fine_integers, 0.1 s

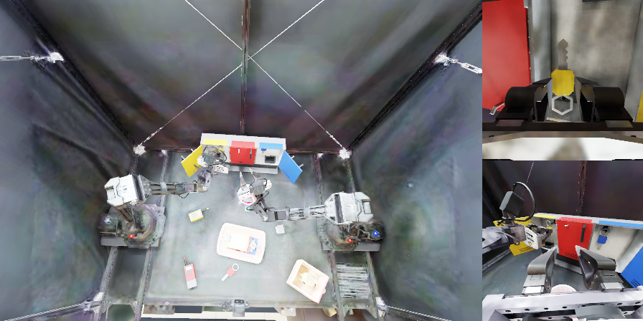R 212 -16 224, 91 41 -9, 41 -91 0, 40. L 330 107 197, 93 -32 -17, 32 95 -2, 27. Camera -177 9 1139, 44 0 -90, 2 -100 1
21221,-1642,22373,-20837,-4485,-19082,4028,32982,10704,19654,2632,17293,-2582,2714

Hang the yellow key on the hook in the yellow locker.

21222,-1651,22381,-20849,-4459,-19097,3974,33046,10604,19225,2631,17391,-2609,0
